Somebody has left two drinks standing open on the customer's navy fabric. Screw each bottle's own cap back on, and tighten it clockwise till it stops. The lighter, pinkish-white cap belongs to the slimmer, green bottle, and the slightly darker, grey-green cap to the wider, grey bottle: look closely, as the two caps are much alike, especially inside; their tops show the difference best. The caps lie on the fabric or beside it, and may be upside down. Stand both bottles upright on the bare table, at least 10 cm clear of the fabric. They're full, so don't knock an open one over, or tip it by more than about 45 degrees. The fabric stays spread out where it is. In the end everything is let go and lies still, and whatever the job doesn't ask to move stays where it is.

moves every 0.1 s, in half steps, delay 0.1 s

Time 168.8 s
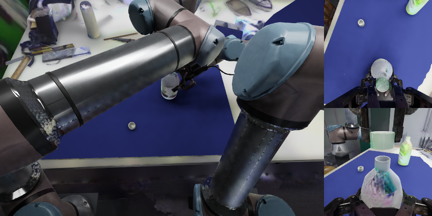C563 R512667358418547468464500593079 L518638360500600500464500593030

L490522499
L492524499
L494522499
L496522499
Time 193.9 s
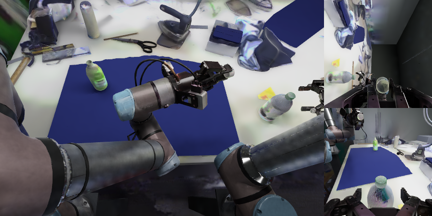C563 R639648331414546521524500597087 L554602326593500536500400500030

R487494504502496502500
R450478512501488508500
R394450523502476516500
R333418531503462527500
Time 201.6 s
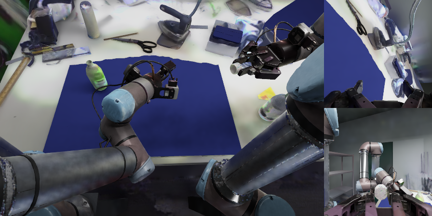C563 R558598327407500464464500593030 L506644355537555575559424527087

L265590524501458589500
L248572512502460597500
L298552506500470579500
L285538496501470585500
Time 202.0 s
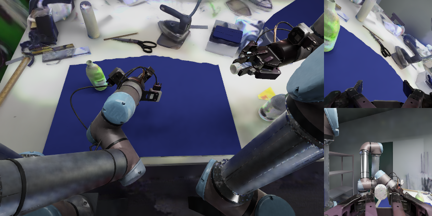C563 R558598327407500464464500593030 L478655358501562579577449539087

L288520489501474587500
L288508483500476591500
L303496481501478587500
L335488481500484577500
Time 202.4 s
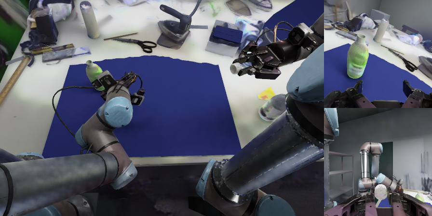C563 R558598327407501464464500593030 L453658357471556577585479548087

L379486484501488559500
L423488488499494538500
L457492492499496522500
L478496495498498512500
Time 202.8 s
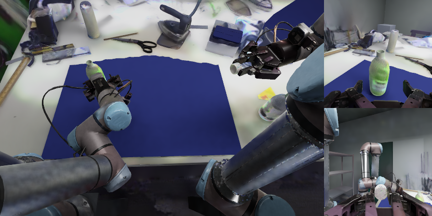C563 R558598327407501464464500593030 L439656355455548576586498552087

L488498496
L494500499
hold
hold
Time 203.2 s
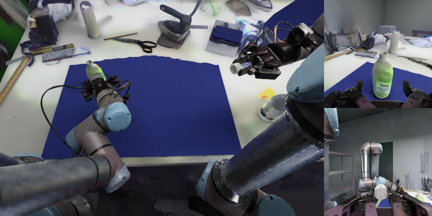C563 R558598327407501464464500593030 L438656355454547575585500552087

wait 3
R498504502502496498490
R491518507507486493490
R478538517514472486490
R463562534523454475490
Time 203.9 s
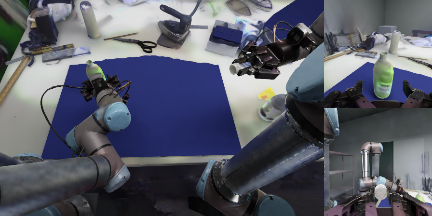C563 R557600327408502461461499592030 L438656355454547575585501552087

R445586553535436464490
R424610577546422454490
R396628606558410445490
R362642635570402440490
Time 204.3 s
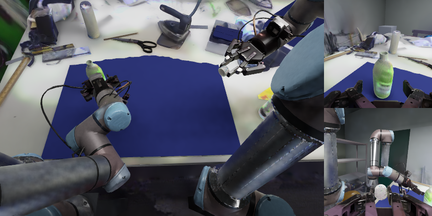C563 R550611333424523440437495577030 L438656355454547575585501552087

R322646665581396438490
R350612634567420452490
R309604649574422455490
R262594655582422458490
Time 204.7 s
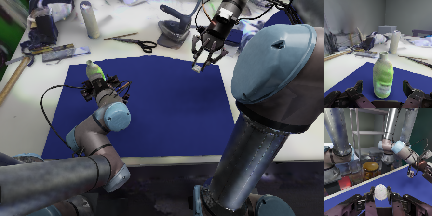C563 R532627351460558428411494545030 L438656355454547575585501552087

R299570623566440470490
R246562627576438472490
R303540588557456483490
R249534587569452485490
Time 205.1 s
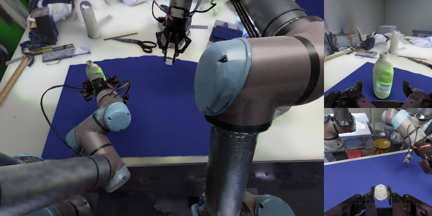C563 R505636366488581443402498517030 L438656355454547575585501552087

R305522562552464491490
R249514556564460492490
R206504543569458497490
R256500529557466499490
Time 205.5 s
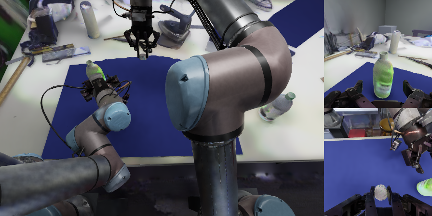C563 R478639374500593463400500500030 L438656355454547575585501552087

R234490512560466504490
R243482495556470505490
R300484490544478506490
R317482482537482507490
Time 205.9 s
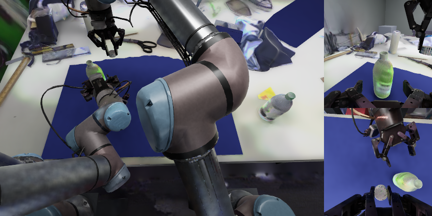C563 R447638376503599487401501486030 L438656355454547575585501552087

R361484482529486506490
R405488486520490505490
R441492490512494504490
R468494496506498503490
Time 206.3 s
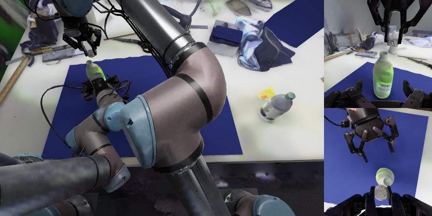C563 R432636374501600498402500481030 L438656355454547575585501552087

R484496498
R492498499
R496498499
hold
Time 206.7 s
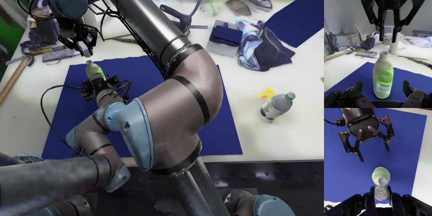C563 R430636374500600499402500480030 L438656355454547575585501552087

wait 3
L498502504
L497506510
L493510519
L489516525
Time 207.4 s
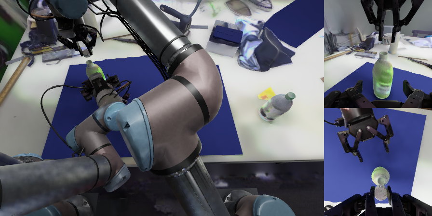C563 R429636374500600499402500481030 L437656356454547575585500552087

L486518530
L485520534
L483520536
L483522536
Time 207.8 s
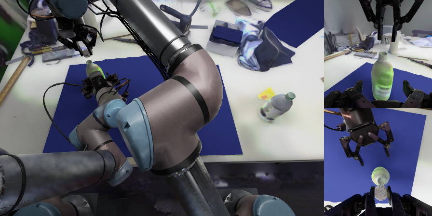C563 R429636374500600499402500481030 L436658360454547575585500552087

L481522536
L481522536
L485518526
L485518524
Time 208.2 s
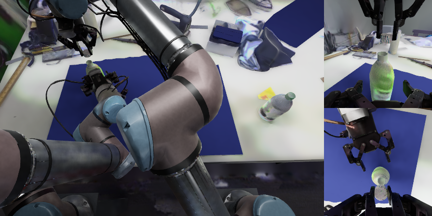C563 R430636374500600499402500481030 L434660364454547575585500552087

L485518524
L485516520
L485516520
L487516521
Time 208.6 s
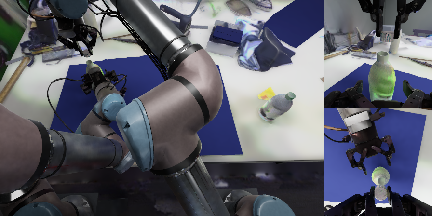C563 R430636374500600499402500481030 L432662367454547575585500552087

L488514519
L490514517
L490512515
L490512515
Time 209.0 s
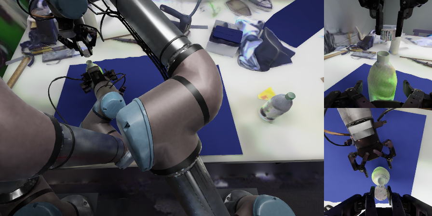C563 R430636374500600499402500481030 L431663369454547575585500552087

L490512513
L490510513
L493510511
L493508509
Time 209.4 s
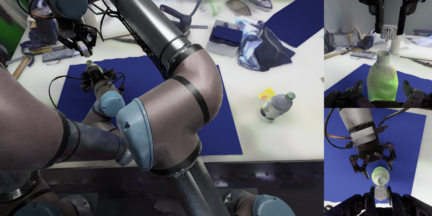C563 R430636374500600499402500481030 L430664371454547575585500552087

L493508509
L493508509
L495508507
L495508507
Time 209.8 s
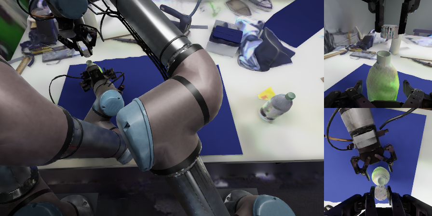C563 R430636374500600499402500481030 L429665372454547575585500552087

L495508505
L495508505
L495506505
L495506505
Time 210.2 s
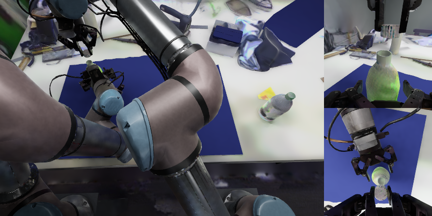C563 R430636374500600499402500481030 L429666372454547575585500552087

L495506505
L495506505
L495506505
L495506505
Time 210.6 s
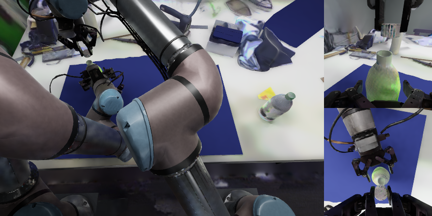C563 R430636374500600499402500481030 L428666373454547575585500552087

L496506503
L498506504500500500462
L498506504500500500462
L498504504500500500462
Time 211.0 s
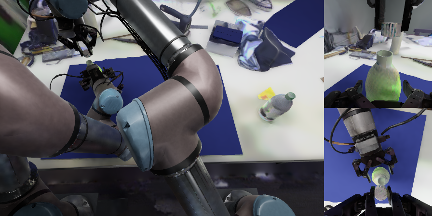C563 R430636374500600499402500481030 L428666374454547575585500552087

L498504502
L498504502500500500474
L498504500500500500482
L498504500500500500482
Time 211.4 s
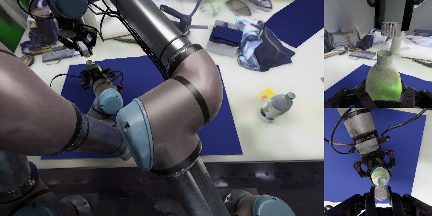C563 R430636374500600499402500481030 L428666374454547575585500552067

L498504500500500500482
hold
hold
hold
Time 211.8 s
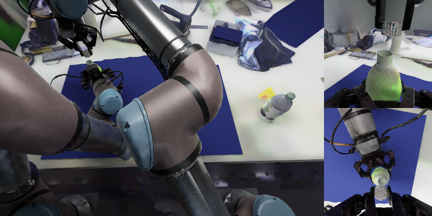C563 R430636374500600499402500481030 L428667374454547576585500552067

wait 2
R499504496
R499506490
R498514484
R497518477
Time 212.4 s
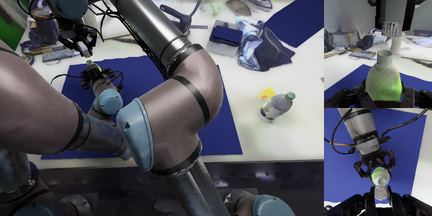C563 R430637373500600499402500481030 L428667374454547576585499552067

R497516479
R498520482
R498520486
R498522488
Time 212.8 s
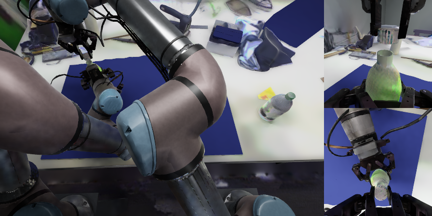C563 R429639371500600499402500481030 L428667374454547576585499552067

R499522492
R499522494
R501522496
R500522498
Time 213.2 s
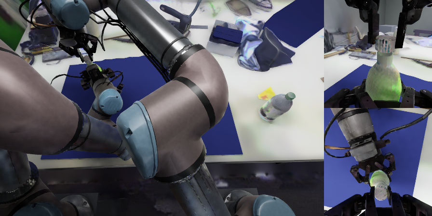C563 R429641370500600499402500481030 L428667374454547576585499552067

R500516498
R500514500
R500514500
R498512500
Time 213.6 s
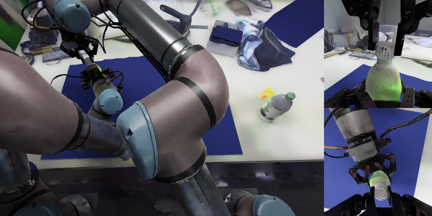C563 R429643370500600499402500481030 L428667374454547576585499552067

R498512500
R498512500
R500512500
R500512500
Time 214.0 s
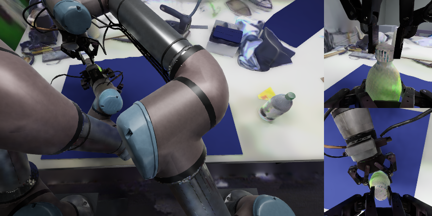C563 R429645370500600499402500481030 L428667374454547576585499552067

R500510500
R500510500
R500510500
R500508500
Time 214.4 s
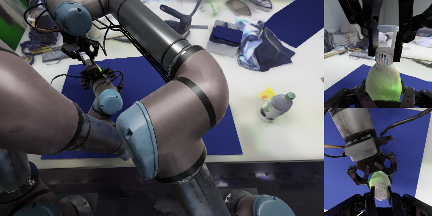C563 R429646370500600499402500481030 L428667374454547576585499552067

R500506500
R500506500
R498506500500544500490
R498506500500588500490
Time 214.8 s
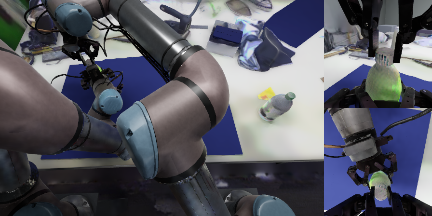C563 R429646370500600500402500482030 L428667374454547576585499552068

R498504500500630500490
R498504500500656500490
R498502500500672500490
R498502500500678500490
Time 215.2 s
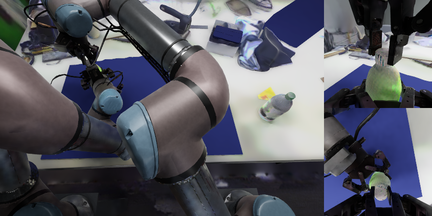C563 R429646370500600500406500535030 L428667374454547575585500552068

R498502502498682500490
R498502502498686500490
R500502502498690500490
R500504502498694500490
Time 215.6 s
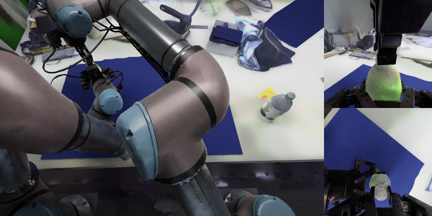C563 R429646370500600500452500588030 L428667374454547576585500552067

R499504504498698500490
R499504504498702500487
R501504504500706498487
R501504504498708498487
